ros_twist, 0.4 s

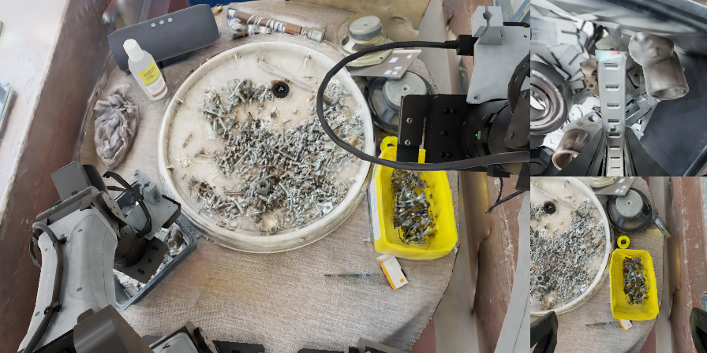R 271 -170 317, 47 0 -88, 1 -100 1, 98. L 153 238 33, -1 0 -100, -39 -92 1, 15. Camera 58 1 718, 35 6 -93, 8 -100 -4

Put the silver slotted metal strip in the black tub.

right_twist: {linear: {x: 0.000, y: 0.000, z: 0.000}, angular: {x: 0.00, y: 0.00, z: 0.00}}
right_gripper: {position: 0.098}
left_twist: {linear: {x: 0.000, y: 0.001, z: -0.019}, angular: {x: 0.00, y: 0.00, z: 0.00}}
left_gripper: {position: 0.000}
